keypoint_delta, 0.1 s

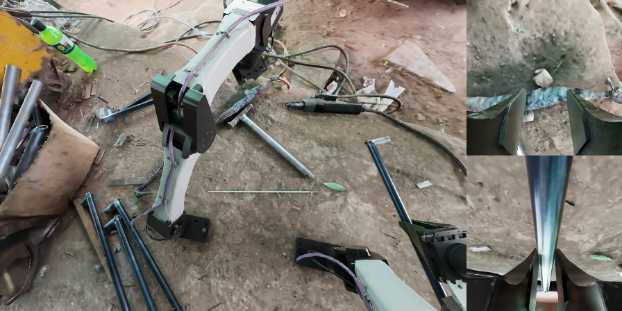R 391 491 -47, -1 99 16, -99 2 -17, 19. L -3 471 428, -20 87 44, 88 -3 47, 47. Camera 551, -11 95 30, 99 11 0

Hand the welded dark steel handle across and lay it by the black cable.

R495523499474499504511498511 L501499499504500500496500496
